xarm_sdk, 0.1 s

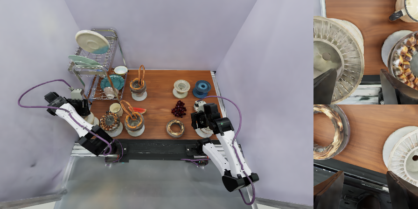R 140 -258 175, 51 20 -84, 30 -95 -4, 57. L 186 462 224, 55 0 -83, 0 -100 0, 57. Camera -182 5 961, 50 0 -86, 1 -100 1
right.set_servo_cartesian([140.0, -258.2, 174.6, -177.1, -32.9, 16.1])
right.set_gripper_position(569)
left.set_servo_cartesian([186.4, 462.2, 223.8, 179.9, -33.5, 0.1])
left.set_gripper_position(561)

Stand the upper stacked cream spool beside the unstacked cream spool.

right.set_servo_cartesian([145.4, -264.8, 189.1, -179.6, -34.9, 15.0])
right.set_gripper_position(574)
left.set_servo_cartesian([190.4, 472.2, 226.6, 180.0, -34.0, 2.7])
left.set_gripper_position(571)
